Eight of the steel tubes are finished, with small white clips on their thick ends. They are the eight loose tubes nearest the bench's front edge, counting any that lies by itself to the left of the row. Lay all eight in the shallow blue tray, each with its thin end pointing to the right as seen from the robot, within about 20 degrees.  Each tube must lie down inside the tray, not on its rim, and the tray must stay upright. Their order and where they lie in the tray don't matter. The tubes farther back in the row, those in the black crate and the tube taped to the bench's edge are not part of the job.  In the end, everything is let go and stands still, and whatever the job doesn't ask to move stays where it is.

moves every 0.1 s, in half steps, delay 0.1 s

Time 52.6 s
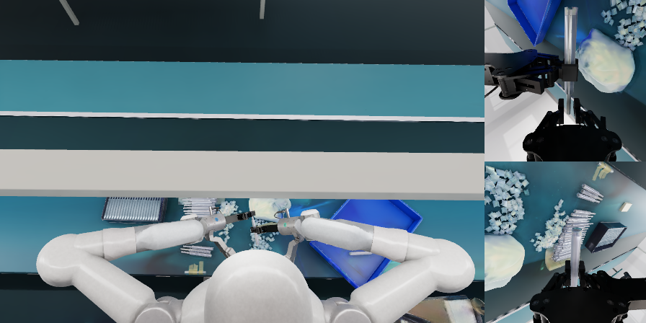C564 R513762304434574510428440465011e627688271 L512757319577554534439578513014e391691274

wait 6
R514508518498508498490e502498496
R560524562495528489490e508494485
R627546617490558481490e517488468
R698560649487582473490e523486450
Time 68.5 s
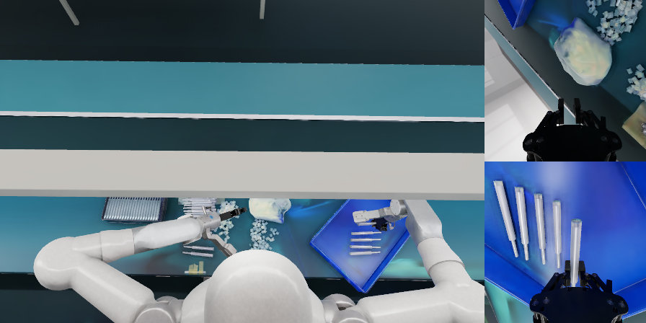C564 R645796317500600500495500600012e636690249 L500766325565563543436575487014e390691272

L313634485441416524500e480506462
L301638440437412528500e480508460
L312626393433416529500e482508460
L339602359433424525500e484508462
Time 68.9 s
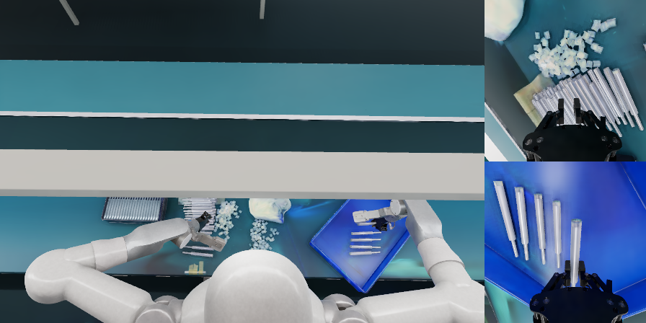C564 R645796317500600500495500600012e636690249 L462793318523590536453543423014e386692264

L376572355439436522500e485506466
L416544377452452517500e490506475
L453522423471472509500e494504483
L483508468488490503500e497502492
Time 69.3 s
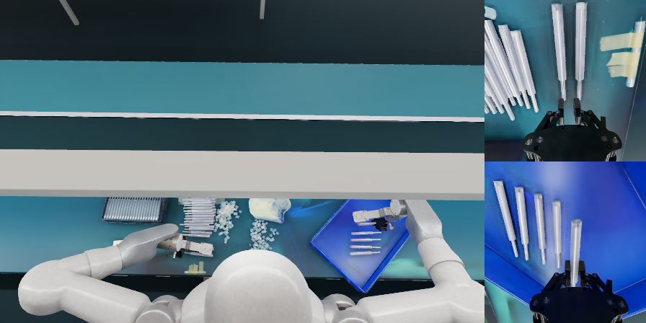C564 R645796317500600500495500600012e636690249 L439806292501600503488503401014e383694259

L495502493
hold
L498502496
L498502496
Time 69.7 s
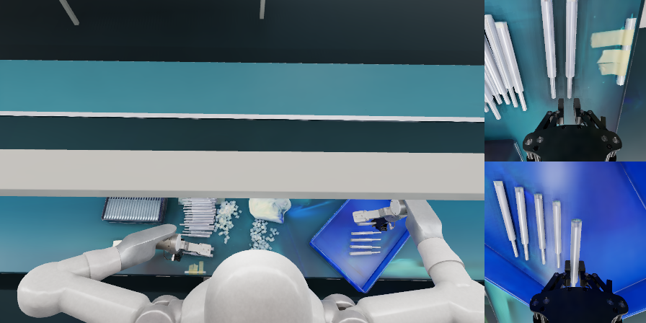C564 R645796317500600500495500600012e636690249 L438807290500600500490500400014e383694258

L498502496
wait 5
R500512500 L504504500
R500524500 L508506499
R500532496 L510506501
R501532494 L510508501
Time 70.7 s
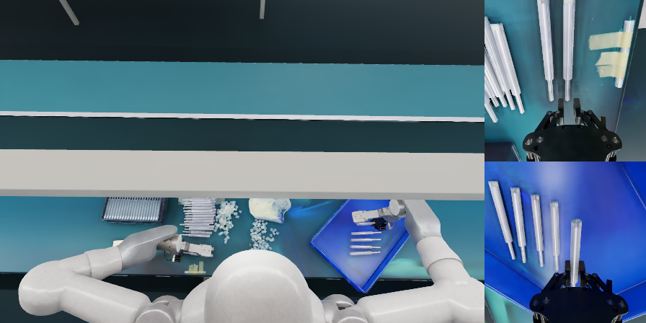C564 R645798318500600501495499600012e636690251 L438808289500600499491499400014e383694259

R500532496 L510508503
R500532496 L508508503
R500532496 L508510503
R500532496 L508514501e513496527
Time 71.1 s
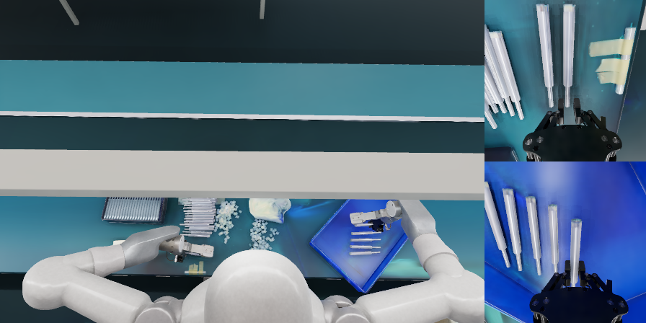C564 R645804318500600500495500600012e635691254 L440809289500600499491499400014e384695262

R500526496 L506514501e511494527
R500520496 L502512504
R500514498 L501508506
R500510500 L502506502
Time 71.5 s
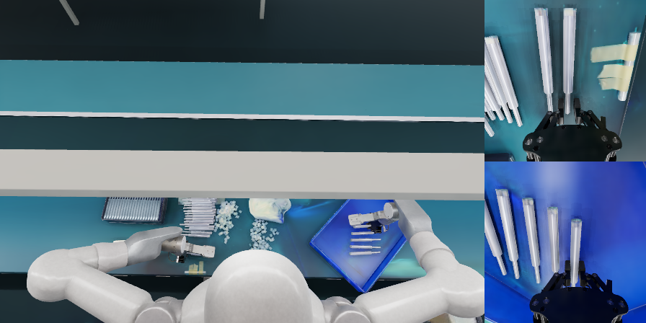C564 R645808317500600500495500600012e634691257 L441812289500600499491499400014e386695265

R500506500500500500514 L502502504502500500486
R498504502500500500510 L502502504502500500486
R498502502502500500508 L502500502500500500493
L502500502500500500495
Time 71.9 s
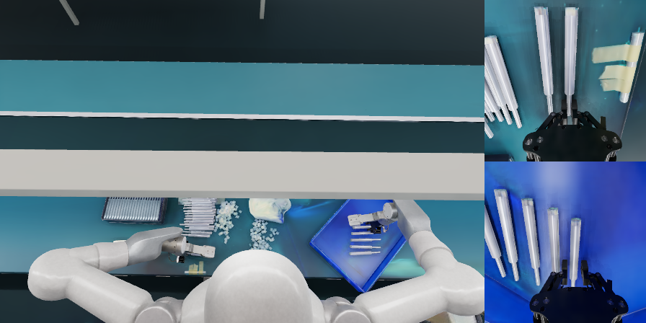C564 R645809317500600500495500600021e634692258 L441813289500600500491500400006e386695266

R500492500 L502494502500500500495
R502484500 L502490504502502500495
R500480500 L502480504
R500480500 L500474502
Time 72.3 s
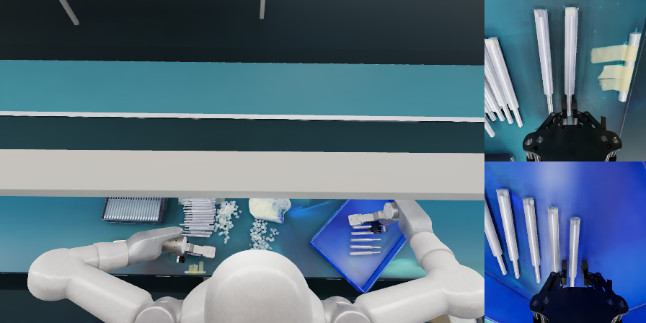C564 R645807317500600500495500600021e634691256 L441812289499600500490500401006e386694266

R500476500500500500520 L502474504
R500472500500500500520 L501476506
R500480500500500500514 L499482506
R500480500 L499482506
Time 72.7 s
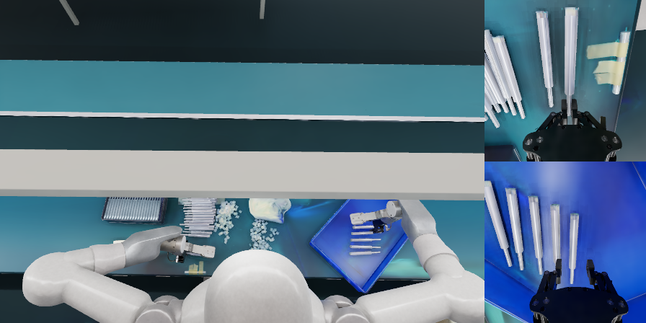C564 R645803317500600500495500600039e635690253 L441807289499600500490500401006e385693263

R500476498 L500478502
R500480502 L500482504
R500488502 L500492504
R500492500 L500498504
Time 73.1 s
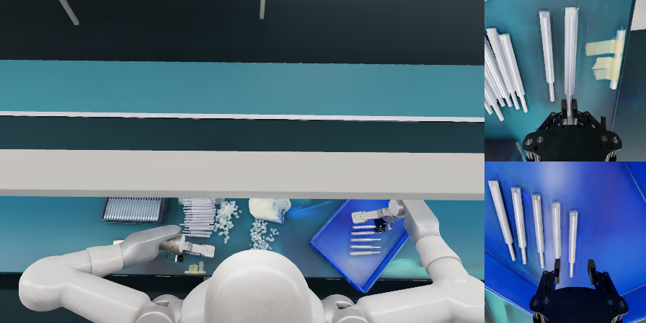C564 R645799317500600500495500600041e636690251 L441804289499600500490500401006e384692261

R500492498
R500492500
R500492500
R500492500
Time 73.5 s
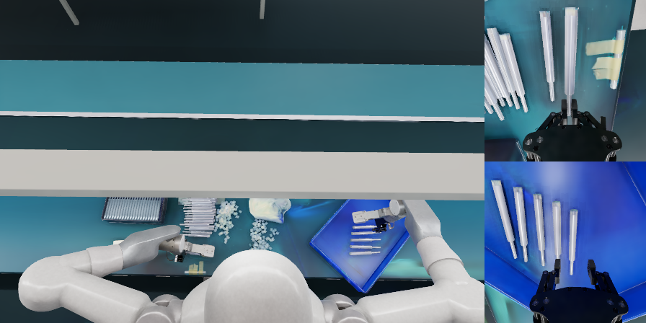C564 R645797317500600500495500600041e636690250 L441804289499600500490500401006e384691261

R500492500
R500492500
R500494502 Le497508492
R500496502 Le497508492
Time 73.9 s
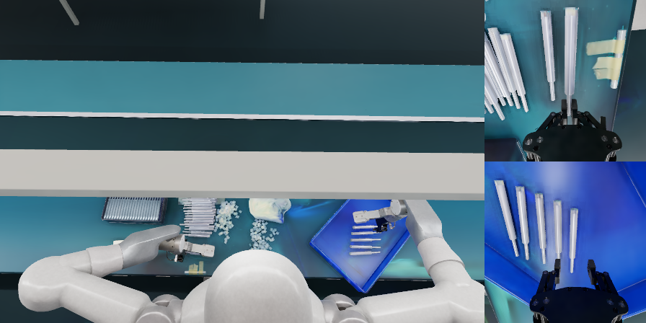C564 R645796317500600500495500600041e636690249 L441804289499600500490500401006e384692261

L500502496
hold
hold
hold
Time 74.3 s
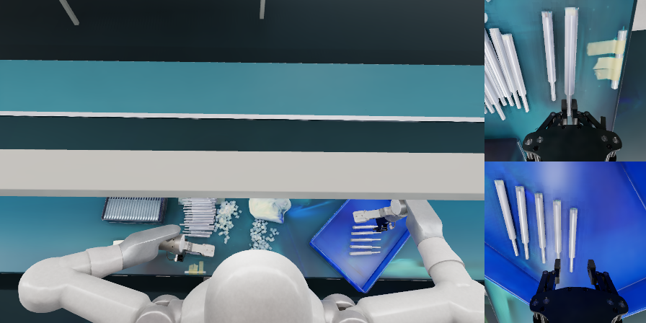C564 R645795317500600500495500600041e636690249 L441804289500600500490500401006e384692260

hold
hold
R489498507502496500500e500500500
R463496530508482499500e499498506
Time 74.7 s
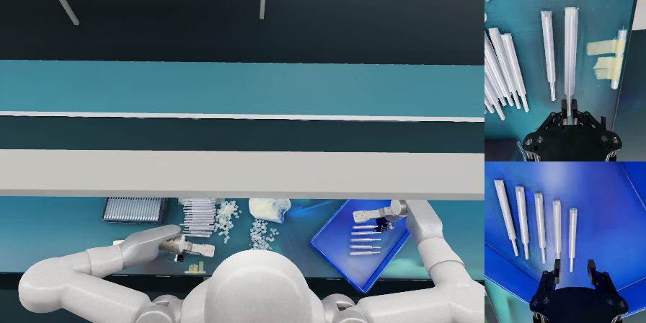C564 R645795317500600500494500600041e636690249 L441804289499600500490500401006e384693260

R422490560516462500500e496494516
R371482580522442500500e493492527
R322474587530428503500e491490533
R277464578533416509500e488490539
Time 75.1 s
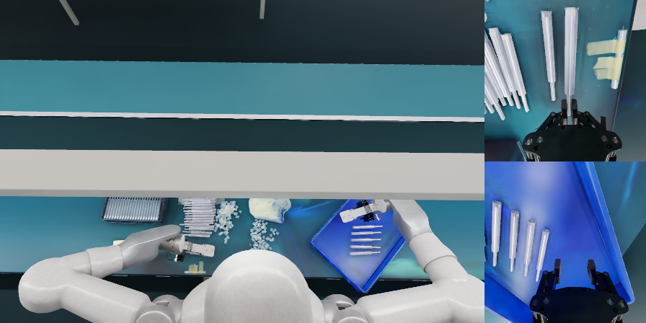C564 R626792331499599514464486592041e635689252 L441804289500600500490500401006e384693260

R240454550533408513500e485492545
R211444513534402518500e483494547
R204438464532400523500e481496546
R213432419528402525500e479498544
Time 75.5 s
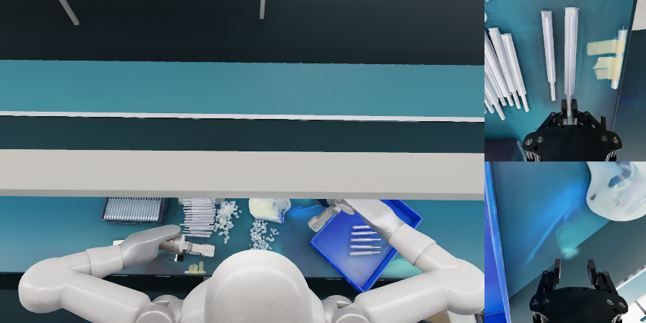C564 R573781340473591531419461544041e632687260 L441804289500600500490500401006e384693260

R243430382526408525500e480502542
R285434360519416526500e482504536
R335444359514430522500e485504531
R387456384510448517500e487504525
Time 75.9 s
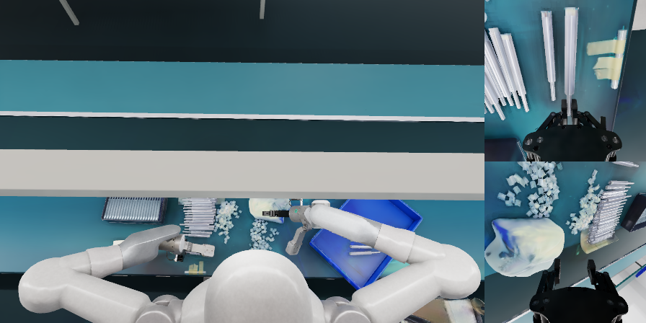C564 R528768321444580522417445488041e629687267 L441804289500600500490500401006e384693260

R435474423505468511500e492502515
R475492465502488504500e495502508
R493500489
R498502496
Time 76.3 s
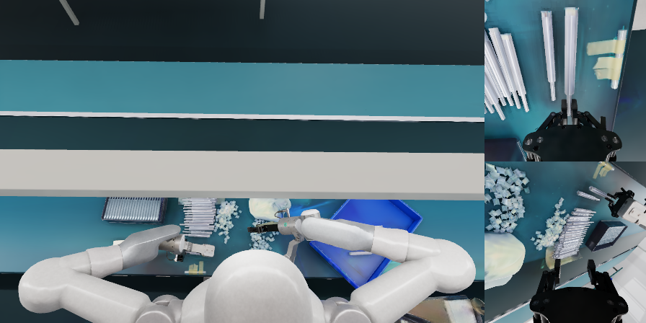C564 R513761305434574511428440465041e627688270 L441804289500600500490500401006e384693260

R500504496
R500504496
R500504496
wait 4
L507496513504504496495e500500500
L525490549517516494495e502498504
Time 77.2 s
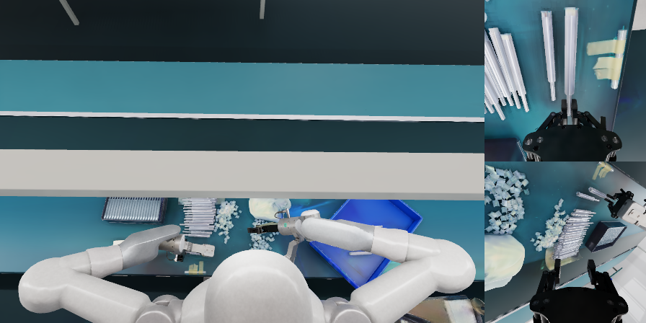C564 R513762305433574511428440465041e627688270 L441804290500600501489501401006e384692260

L553474596535534487495e507498515
L588454625550550481495e510496523
L621430633561562478495e513494529
L651406620565572476495e517496534
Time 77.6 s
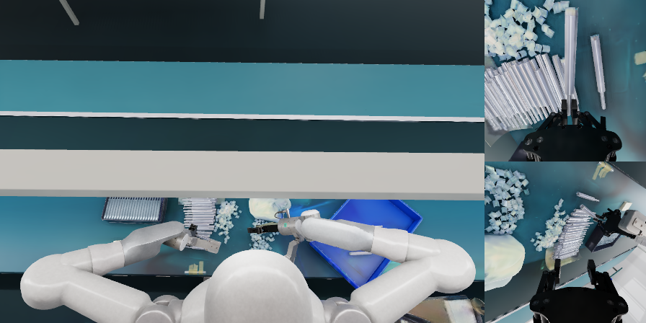C564 R513762305433574511428440465041e627688270 L455796311515595528464531412006e385692263

L672388588563580474495e517496534
L676380548559582474495e519496534
L664386510553578477495e519498532
L643398480544572482495e517500530
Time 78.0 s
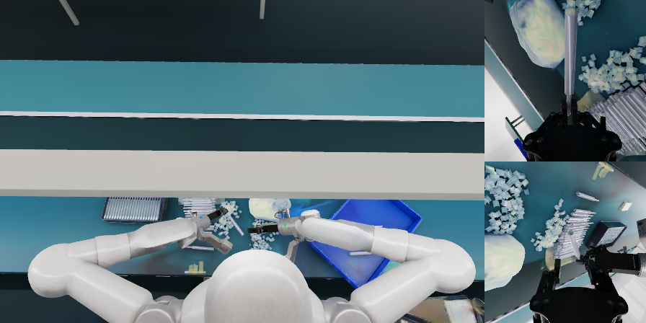C564 R513762305433574511428440465041e627688270 L490773326554570547437570467006e388691269

L616418461535562487495e515500528
L582442460527548491495e514500522
L547468471515530495495e509500513
L517488488504510498495e503500506
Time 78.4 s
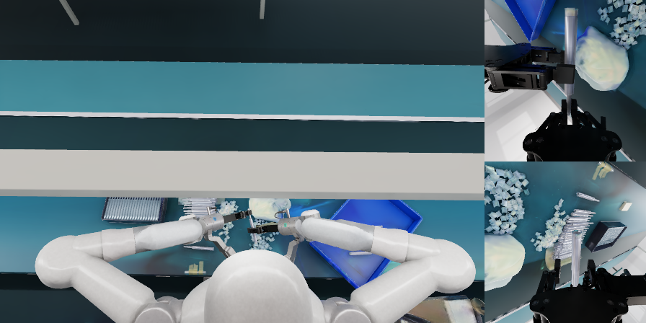C564 R513762305433574511428440465041e627688270 L510758320575555536439578509006e391691273

L506498499
hold
hold
hold
